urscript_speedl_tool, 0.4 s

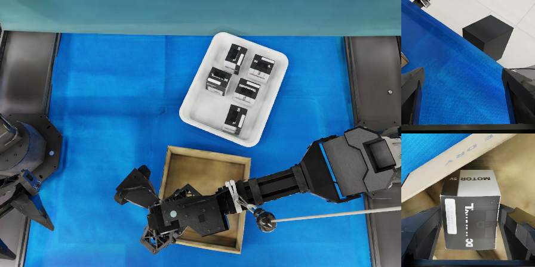R -55 736 4, 0 100 1, 65 -1 76, 47. L -292 554 -32, 53 56 -64, -77 1 -63, 70. Camera 800, 0 96 28, 100 -1 0

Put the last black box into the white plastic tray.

speedl(in_tool([0.044, 0.113, -0.160, 0.00, 0.00, -0.15]), a=5) # right
rq_move(100) # right
speedl(in_tool([0.000, 0.000, 0.000, 0.00, 0.00, 0.00]), a=5) # left
rq_move(0) # left
